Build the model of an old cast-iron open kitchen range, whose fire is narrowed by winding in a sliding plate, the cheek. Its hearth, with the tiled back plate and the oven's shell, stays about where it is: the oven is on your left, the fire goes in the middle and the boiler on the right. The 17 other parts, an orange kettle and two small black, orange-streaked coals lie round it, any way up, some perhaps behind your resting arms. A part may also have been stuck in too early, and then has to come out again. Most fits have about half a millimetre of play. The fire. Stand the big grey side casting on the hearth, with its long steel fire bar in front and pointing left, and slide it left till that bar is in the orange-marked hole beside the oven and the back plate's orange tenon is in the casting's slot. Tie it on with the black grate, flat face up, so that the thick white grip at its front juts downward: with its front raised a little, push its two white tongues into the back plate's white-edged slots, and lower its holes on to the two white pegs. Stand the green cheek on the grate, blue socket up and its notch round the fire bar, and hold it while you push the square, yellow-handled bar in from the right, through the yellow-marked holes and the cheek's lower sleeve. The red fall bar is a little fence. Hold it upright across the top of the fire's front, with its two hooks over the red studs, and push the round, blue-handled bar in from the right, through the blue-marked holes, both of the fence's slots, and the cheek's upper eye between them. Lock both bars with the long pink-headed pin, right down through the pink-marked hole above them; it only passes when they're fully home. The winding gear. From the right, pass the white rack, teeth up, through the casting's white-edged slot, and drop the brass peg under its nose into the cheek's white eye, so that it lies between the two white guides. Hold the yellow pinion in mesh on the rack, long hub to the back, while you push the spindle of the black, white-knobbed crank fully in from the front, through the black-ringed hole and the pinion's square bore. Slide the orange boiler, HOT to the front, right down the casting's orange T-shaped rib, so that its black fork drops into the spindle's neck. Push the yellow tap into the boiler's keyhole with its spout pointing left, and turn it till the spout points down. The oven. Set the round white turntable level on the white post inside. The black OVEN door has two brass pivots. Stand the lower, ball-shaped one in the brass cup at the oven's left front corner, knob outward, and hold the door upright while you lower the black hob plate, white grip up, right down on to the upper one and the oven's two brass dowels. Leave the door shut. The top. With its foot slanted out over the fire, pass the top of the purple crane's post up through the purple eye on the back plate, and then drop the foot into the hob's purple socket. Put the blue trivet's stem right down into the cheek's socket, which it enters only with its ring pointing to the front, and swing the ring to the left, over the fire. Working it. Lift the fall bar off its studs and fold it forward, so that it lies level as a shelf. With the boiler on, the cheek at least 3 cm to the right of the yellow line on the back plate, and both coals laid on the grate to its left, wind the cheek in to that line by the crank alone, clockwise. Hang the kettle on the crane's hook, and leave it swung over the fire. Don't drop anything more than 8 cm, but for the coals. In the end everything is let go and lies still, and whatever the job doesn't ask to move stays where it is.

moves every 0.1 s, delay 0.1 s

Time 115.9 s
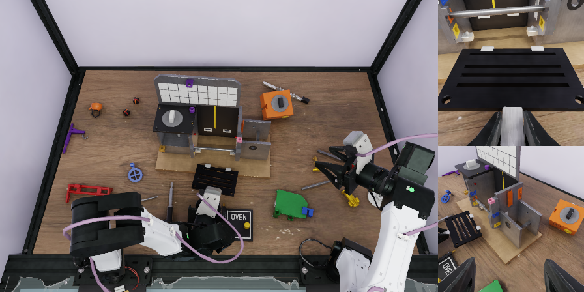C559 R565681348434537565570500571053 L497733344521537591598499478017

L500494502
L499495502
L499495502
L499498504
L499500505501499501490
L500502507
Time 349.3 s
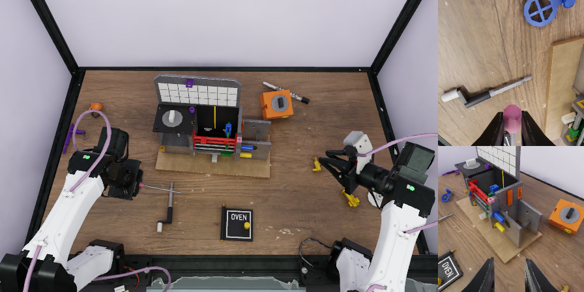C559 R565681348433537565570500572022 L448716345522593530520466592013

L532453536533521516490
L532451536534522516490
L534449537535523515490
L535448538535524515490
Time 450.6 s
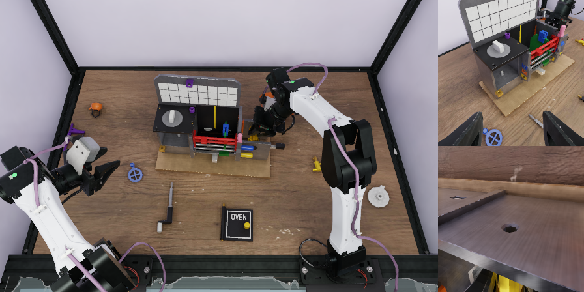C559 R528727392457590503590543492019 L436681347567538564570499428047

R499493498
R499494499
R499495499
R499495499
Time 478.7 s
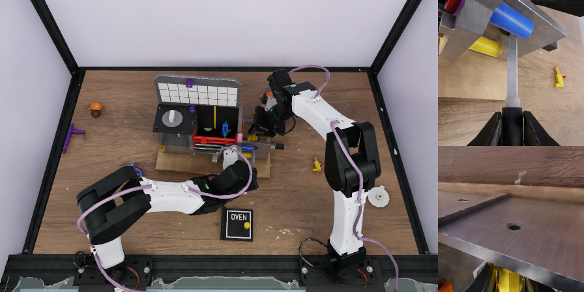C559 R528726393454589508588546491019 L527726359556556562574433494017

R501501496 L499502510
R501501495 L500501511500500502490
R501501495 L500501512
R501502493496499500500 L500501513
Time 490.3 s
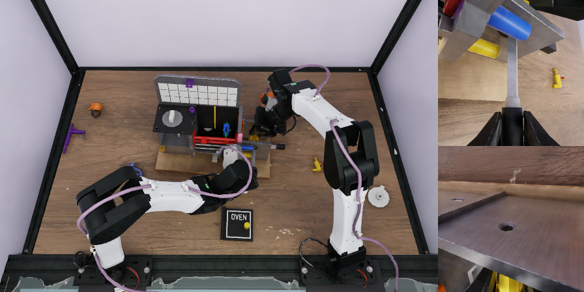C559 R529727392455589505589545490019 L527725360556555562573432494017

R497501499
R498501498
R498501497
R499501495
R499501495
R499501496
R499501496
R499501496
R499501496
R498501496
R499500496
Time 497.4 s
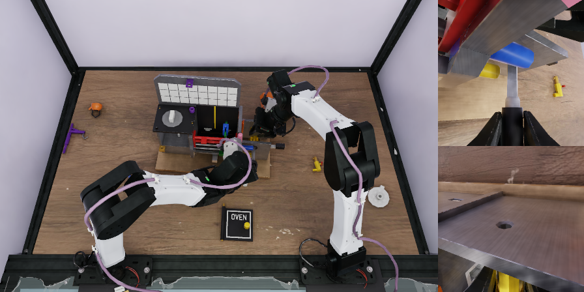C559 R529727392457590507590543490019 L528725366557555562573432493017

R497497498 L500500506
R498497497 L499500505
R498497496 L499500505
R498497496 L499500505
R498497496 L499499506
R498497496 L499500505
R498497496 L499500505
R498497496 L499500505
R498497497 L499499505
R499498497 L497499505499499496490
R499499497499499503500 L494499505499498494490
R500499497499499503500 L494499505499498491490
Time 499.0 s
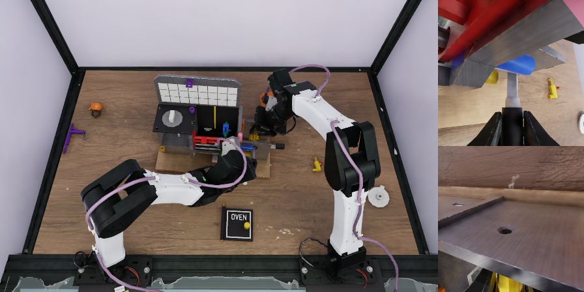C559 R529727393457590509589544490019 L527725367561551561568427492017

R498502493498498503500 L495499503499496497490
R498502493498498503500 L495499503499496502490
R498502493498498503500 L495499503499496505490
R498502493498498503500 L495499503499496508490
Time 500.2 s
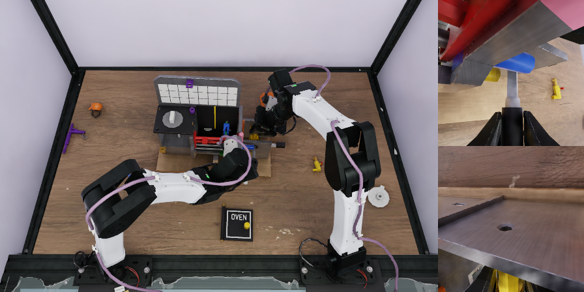C559 R529727393456589509589545490019 L528725367557555561572431494017

R498501493498498503500 L494500503501498496490
R498501493498498503500 L494500503500498497490
R498501493498498503500 L494500502500498497490
R498501494498498502500 L494500502500498498490
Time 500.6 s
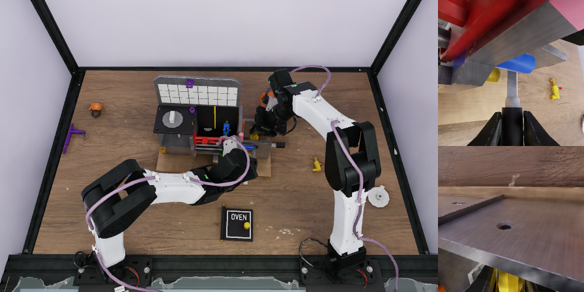C559 R529727392456589508589545490019 L528725367559554561571430494017

R499501498 L494500502500497498490
L494500502500497498490
L494500502500497498490
L494500502500497498490
L494500502500497498490
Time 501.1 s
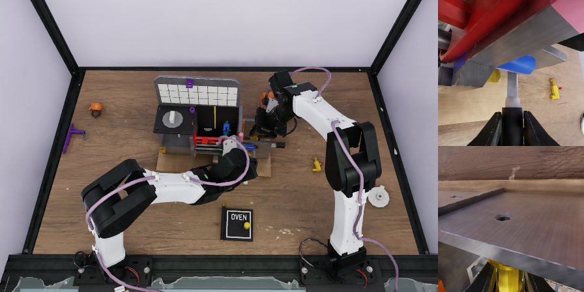C559 R529727391455589506588546489019 L528725367559554561571430494017

L494500502501497498490
L494500502
L495500502
L495500502
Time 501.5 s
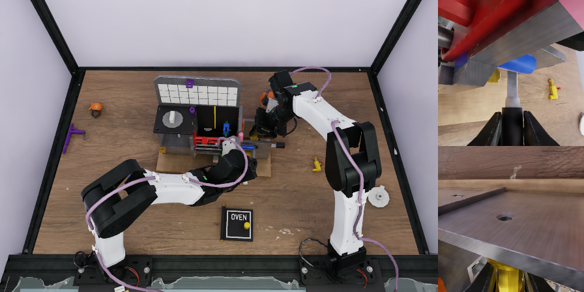C559 R529727391454589506588546490019 L528725367560552561569428493017

L495500502
L495500502
L495500502
L495500502
L495500502
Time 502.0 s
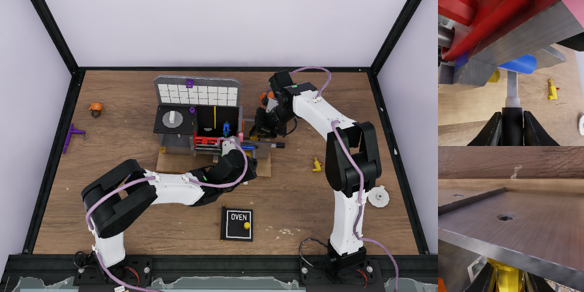C559 R529727391454589506588546491019 L528725367560552561569428493017

L495500502
L495500502
R501503501 L503505492497504501490
R503504501500500498500 L511510482495510502490
R503504501 L511509483495510502536
R502504501 L510509483495510502536
R502504501 L510509483495510502531
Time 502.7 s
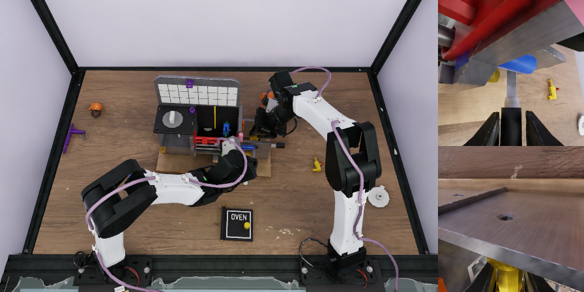C559 R529727391454589506588546491019 L528725367560551561569428493035

R502504501 L510509483495510502500
R502504501 L510509484495509502500
R502504501 L510509484495509502500
R502504501 L509509484495509502500
R502504501 L503505486496506501500
R502504501 L498501487497502501500
R502504501 L490494474497502501500
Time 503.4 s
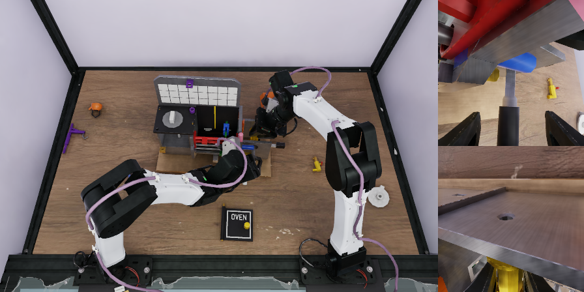C559 R529727391454589506588546491019 L527725366560552561569428494051

R502504501 L485485461
R502504501 L491480452502500498500
R503504501 L502480448505497496500
R502504501 L513494462509490494500
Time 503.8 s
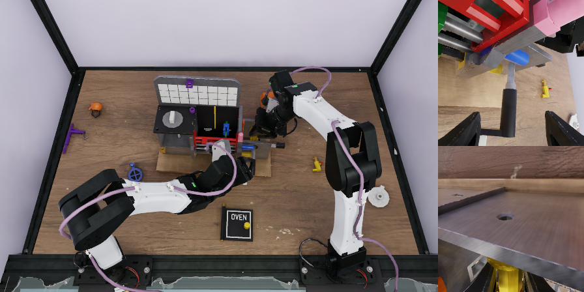C559 R529727391454589506588546491019 L521718360559547566566425495051

R502503501 L516505481512483491500
R501503501 L515514497513479488460
R502503501 L514523501513479487460
R501503501 L513522499511483487470
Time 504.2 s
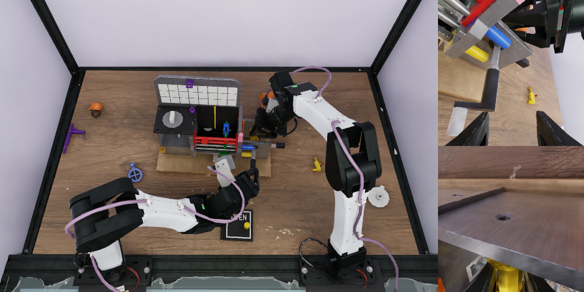C559 R529727391454589506588546491019 L525718355550533580560420496025

R501503501 L513515496510488486494
R501503501 L513509494507492488500
R501503501 L514507493505496490500
R502503501 L510507492503498495500
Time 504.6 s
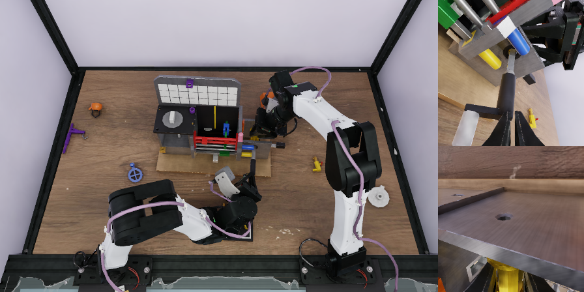C559 R529727391455589506588546491019 L525723356538519591551414497003

R501503501 L507507492502500499500
R501503501 L508507491
R501503501 L510510490500504503500
R501503501 L512513489499506504500
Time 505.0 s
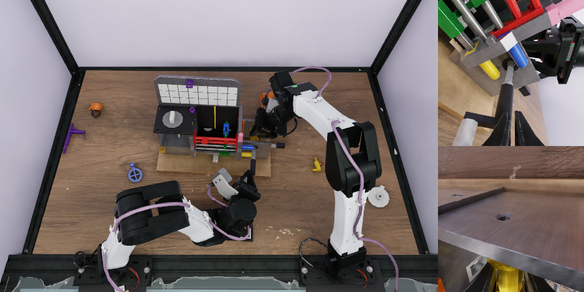C559 R529727391455589506588546491019 L523721357532513594545411497003

R501503501 L513515488498507506500
R501503501 L514516487498507506500
R502503501 L514518487498508507500
R502503501 L514518487498508507500
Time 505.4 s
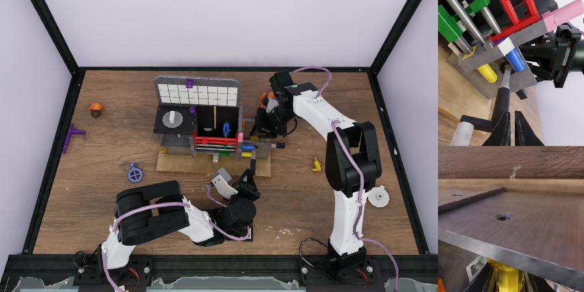C559 R529727391455589506588546491019 L523720358531512594543410497003

R501503501 L514518487498508507500
R501503501 L514518487497508507500
R501503501 L514519487497508508500
R501503501 L514519487497508508500
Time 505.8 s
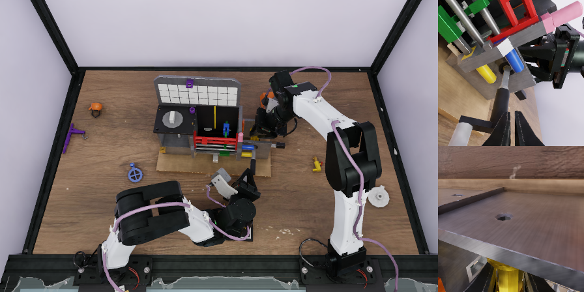C559 R529727391455589506588546491019 L523720358531511595542410497003

R501503501 L514519487497508508500
R501503501 L514519487497508508500
R501502501 L514519487497508508500
L514519487497508508500
L514519487497508508500
L513518488498508508500
L512516491498507507500
L511515492498507507500
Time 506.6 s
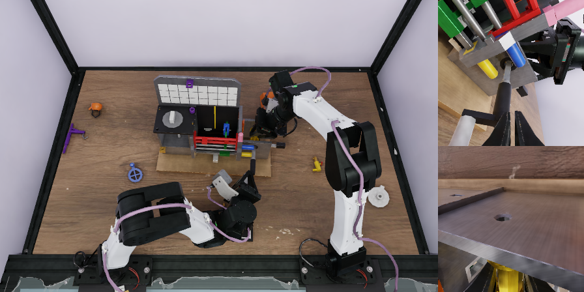C559 R529727391455589506588546491019 L523721357532512594543410497003

L512513491498507506500
L512513491498507506500
L512513492498507506500
L512513492498507506500
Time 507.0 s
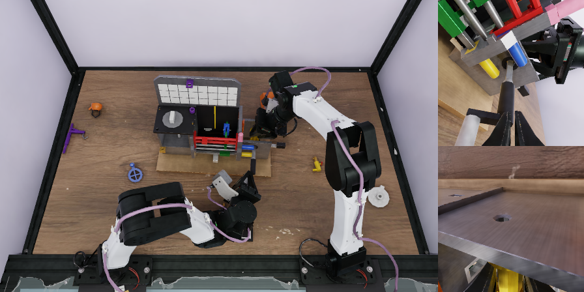C559 R529727391455589506588546491019 L523722357532512594544410497003

L512513491498507506500
L512513491498507506500
L512513491498507506500
L512513492498507506500
L512513492498507506500
L511511492498506506500
L510509493498506505500
L509508494498505505500
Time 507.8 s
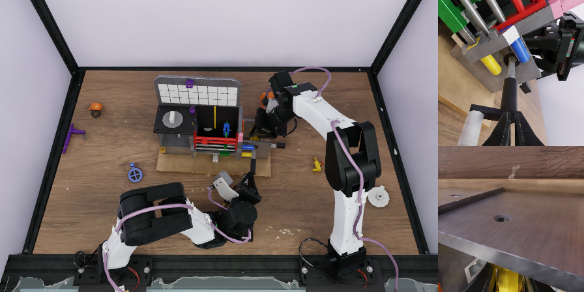C559 R529727391455589506588546491019 L524723356533513594545411497003

L509508494499505504500
L509507494499505504500
L509507494499505504500
L509506494499505504500
L509507494499505504500
L509506494499505504500
L509506494499505504500
L509506494499505504500
L509506494499505504500
L509506494499505504500
L508506495499505504500
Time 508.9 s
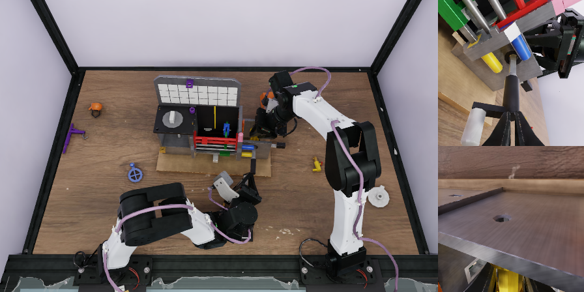C559 R529727391455589506588546491019 L524723355534514593546411497003

L506505497499503503500
L504503499500502502500
L503501500
L503500500
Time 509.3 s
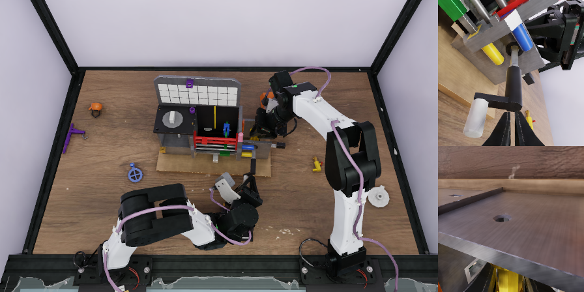C559 R529727391455589506588546491019 L526725354536515592548412496003

L503499500
L503499500
L503499500
L502499501
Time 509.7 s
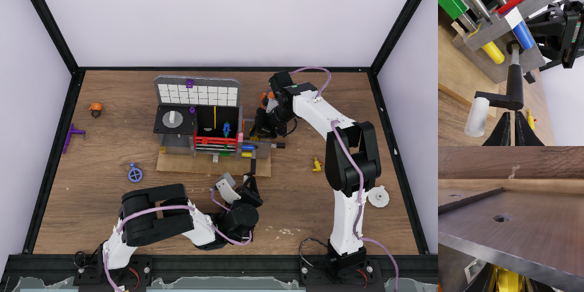C559 R529727391455589506588546491019 L526725354536516592548413496003

L501498501
L501498501
L501498501
R498497500500500502500 L500497503
R496494501 L500497505500499499500
R494491501501500503500 L500497506
R493489501501500504500 L500497507
R494490500501500504500 L499498510
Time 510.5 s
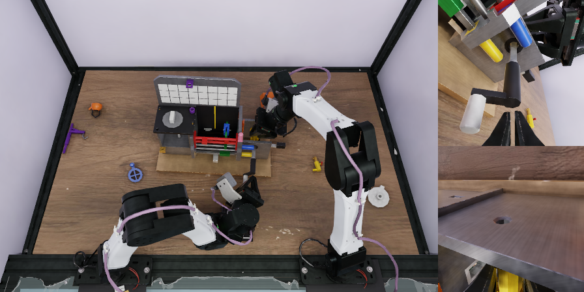C559 R529727392455589506589545491019 L527725354537516592548413495003

R495490500501500504500 L499499513
R495490500501500504500 L499500514
R495490500501500504500 L498500517
R495490500501500504500 L497500517
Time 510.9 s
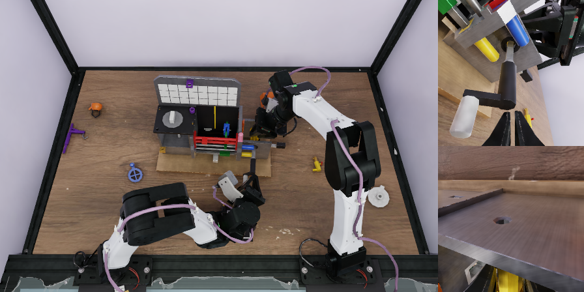C559 R529727392455589506589545491019 L528725356538516591548412495003

R495490500501500504500 L497499517
R495490500500500504500 L496499518
R495491499500500504500 L496499520
R496491498500500504500 L496498516
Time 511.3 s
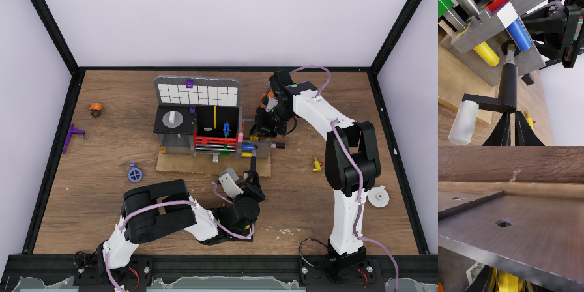C559 R529727392455589507589546491019 L528725358538516591548413495003

R496492497499500504500 L497498515
R496492497499500503500 L497497515
R495492497499500503500 L497497514
R495493496499500503500 L496497515
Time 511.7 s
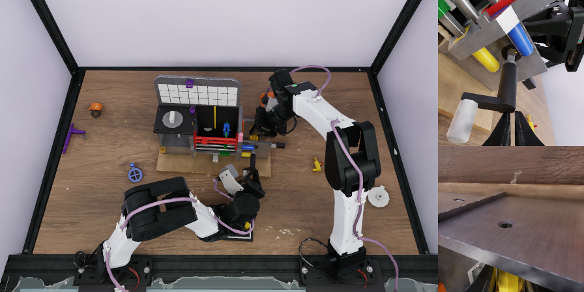C559 R529727392455589507589546491019 L528725361538516591549413495003

R496492497499500504500 L496498516
R496492497499500504500 L496499515
R496492496499500504500 L495499513
R495493495499500503500 L495498511
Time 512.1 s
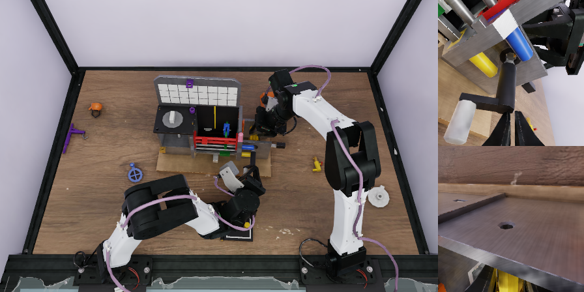C559 R529727393455589507589546491019 L529725363538516591549413495003

R495493495499500503500 L494498510501498499500
R495493496499500504500 L494498510501497499500
R497493496498500504500 L494498509501497498500
R497493496498500504500 L494498509501497498500
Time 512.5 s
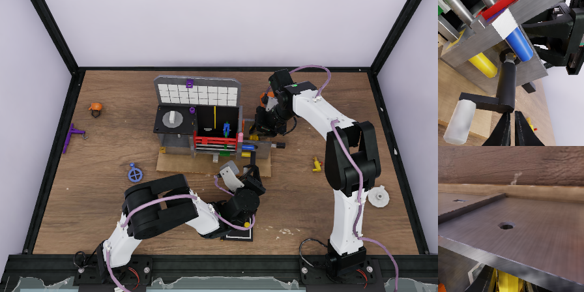C559 R529727393455589507589546492019 L529725363538516591549413495003

R496492496499500504500 L494498509501497498500
R495493495499500504500 L494498509501497498500
R495493495499500504500 L494498509501497498500
R495493495498500503500 L494498509501497499500
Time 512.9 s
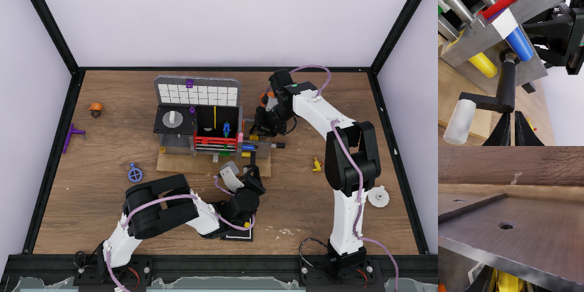C559 R529727393455589507589546492019 L529725363539516591548413495003

R495492495499500504500 L494498509501497499500
R495492496499500504500 L494498509501497499500
R496493496498500503500 L494498509501497499500
R496493496498500503500 L494497509501497499500
R496492496499500504500 L494497509501497499500
R496492496499500504500 L494497509501497498500
R496493496499500504500 L494497509501497498500
R495493495498500503500 L494498509501497498500
R495493495498500503500 L494497509500497498500
R495493495498500504500 L494497509500497498500
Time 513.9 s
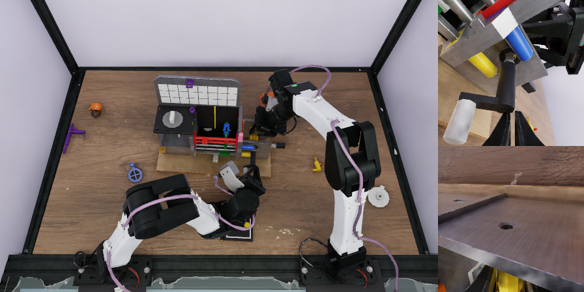C559 R529727393455589508589546492019 L529725363539516591549413495003

R496492496499500504500 L493497509500497499500
R496493496499500504500 L494497509500497499500
R495493496499500504500 L494497509500497499500
R495492496498500504500 L494497509500497499500
R495492495498500504500 L493497509500497499500
R496494494499500503500 L492497509500497499500
R496495493499500503500 L491498508500497499500
R496495493499500503500 L491498509500497499500
R497495493499501503500 L491498511501497499500
R498495493499501503500 L491497513501497499500
R497495493499501503500 L491497514501497499500
R497495493499500503500 L491498515501497499500
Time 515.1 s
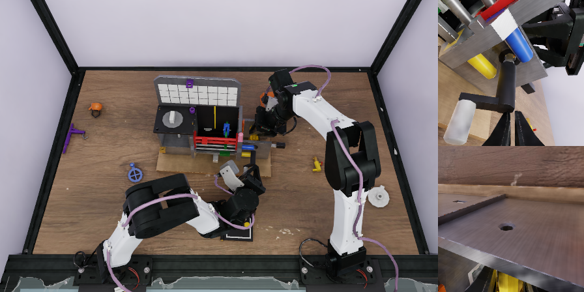C559 R529727393455589508589546492019 L529725364539516591548413494003

R497495492498500503500 L492498516501496499500
R497495492498500503500 L492498516501496499500
R497494492498501503500 L493499515500496499500
R497494492498501503500 L493500513500497500500
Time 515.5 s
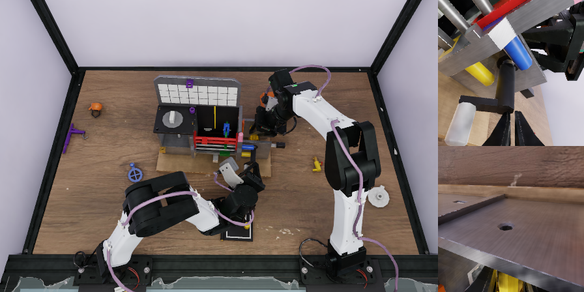C559 R529727393455589508589546492019 L529725365539515591547412494003

R497495492498501503500 L493500514500497500500
R497494492498500503500 L493500514500496500500
R497495492498500503500 L492500514501496500500
R497494492498500503500 L492500514501496500500
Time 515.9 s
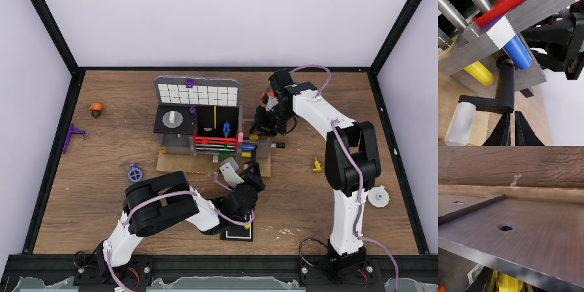C559 R529727393455589508589546492019 L529725366540515590547412494003

R497494492498501503500 L492500514501496500500
R497495492498501503500 L491500513500496500500
R497494492498501503500 L491500513500496499500
R497495492498500503500 L491500513500496499500
R497495492498500503500 L491500513500496499500
R497495492498500503500 L491500513500496499500
R497494492498501503500 L491500513500496499500
R497494492498501503500 L491500513500496499500
R497495492498500503500 L491500513500496500500
R497495492498500503500 L491500513500496499500
R497495492498500503500 L491500513500496499500
R497495492498500503500 L491500513500496499500
R497495492498500503500 L491500513500496499500
R497495492498500503500 L491500513500496499500
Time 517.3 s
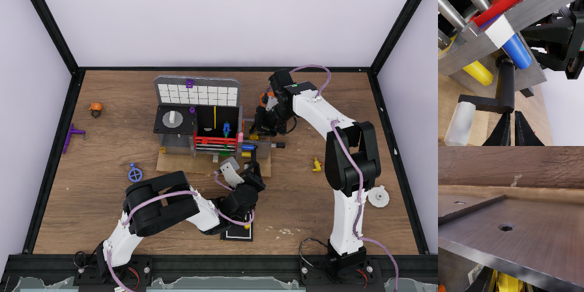C559 R529727393455589508589546492019 L529725366540515590548412494003

R498495492498500503500 L491499513500495499500
R498495493498500502500 L491499513500495499500
R497495494498500502500 L491499513500495499500
R497495494497500502500 L491499513500495499500
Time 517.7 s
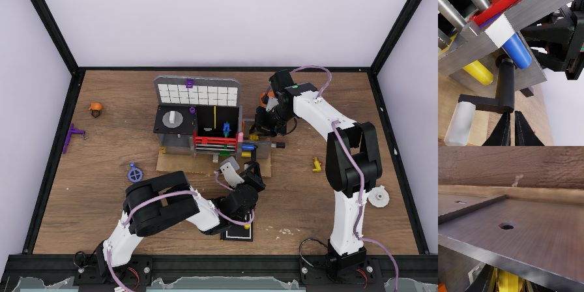C559 R529727393454588509588546492019 L530725366540516590548412494003

R498495494497500502500 L491499513500495499500
R498497494497500502500 L491499513500496499500
R498498494497501501500 L491499513500495499500
R498499494497501501500 L491499513500495499500
R499501494497501501500 L491499513500495499500
R499502494497501500500 L491499513501495499500
R499503494497501500500 L491499513501495499500
R499503494496501500500 L491499513500495499500
R499503494496501500500 L491499513500495499500
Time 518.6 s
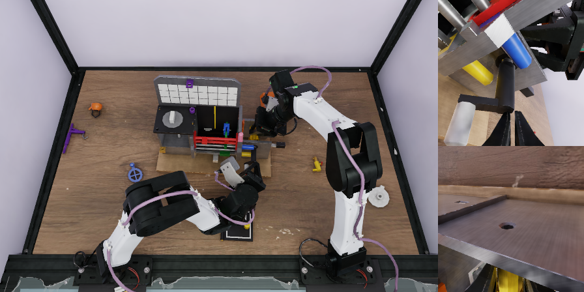C559 R529727393454588510588547492019 L530725366540516590548412494003

R499503494496501500500 L491499513500496499500
R499503494496501500500 L491499513501495499500
R499503494496501500500 L491499513501495499500
R499503494496501500500 L491499513500495499500
R499503495496501500500 L491499513501495499500
R499503495497500500500 L491499512501496499500
R502505497497501499500 L492498511501496499500
R505507498497501497500 L493497510501496499500
R506508499497502497500 L493496509501496498500
R508510500498502496500 L494495508501497498500
R510511501498503495500 L495494507501497498500
R510512501498503495500 L495494507501497498500
R510511501498503495500 L495494507501497498500
R510511501498502495500 L494494507501497498500
R510511501498502495500 L494494508501496498500
R510511501498502495500 L493495509501496498500
R510511501498502495500 L492495511501496498500
R510511501498502495500 L492495512501495498500
R510511501498502495500 L492495512501495498500
R509511501498502495500 L492495511501495498500
R508511500498501495500 L492495511501495498500
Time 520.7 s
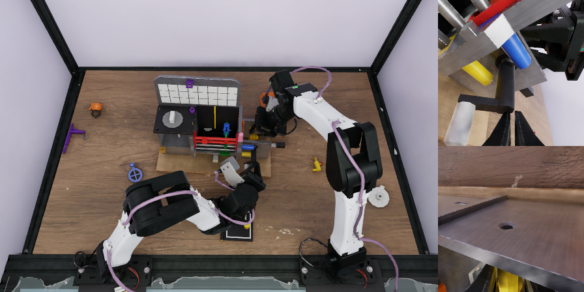C559 R529727393454588510588547491019 L530725366540516590548412494003

R507510500498501496500 L492495511501495498500
R507510500499501496500 L491495511501495498500
R506510500499500496500 L492495511501495498500
R506510500499500496500 L492495511501495498500
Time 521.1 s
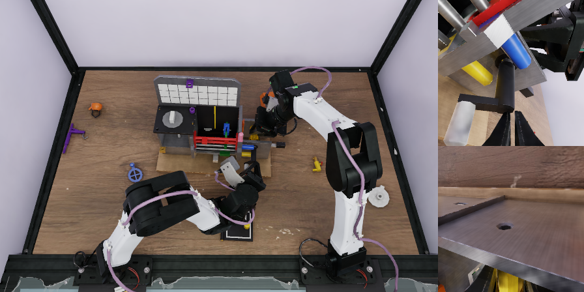C559 R529727393455589510588546490019 L530725366540515590548412494003

R506510500499500496500 L492495511501495498500
R506510500499500496500 L491495511501495498500
R506510500499500496500 L492495511501495498500
R506509500499500496500 L492495511501495498500
R501506500499500498500 L493494510501496498500
R498504499499499499500 L494493508501497498500
R495502499500498500500 L495493507501497498500
R496502500 L495493507501497498500
R494500500500498501500 L495493507501497498500
R492499500500498502500 L495493507501497498500
R490497500500498503500 L495493507501497498500
R490498500500498503500 L494493508501497498500
R490498500500498503500 L493493509501496498500
R491498500501498502500 L493493510501496498500
R491498500501498502500 L492493511502496498500
R491498500501498502500 L492493511501496498500
R491498500500498502500 L493493511501496498500
R491498500500498502500 L493493511502496498500
R491498500500498502500 L493493511501496498500
R491498500501498502500 L492493511501496498500
R491498500501498502500 L492493511501496498500
R492498500501498502500 L492493511501496498500
R492498500501498502500 L492493511501496498500
R492498500501498502500 L492493511501496498500
R492498500501498502500 L492493511501496498500
R492498500501498502500 L492493511501496498500
R491495501502498503500 L492493511501496498500
R491492501502498504500 L492493511501496498500
R490490501503498504500 L492493512501496498500
R490487502504498505500 L492493512501496498500
R490486502504498505500 L493494513501496498500
R489484502504498505500 L493494514501496498500
R489485502504498505500 L493494514501496498500
R489485502504498505500 L493494513502496498500
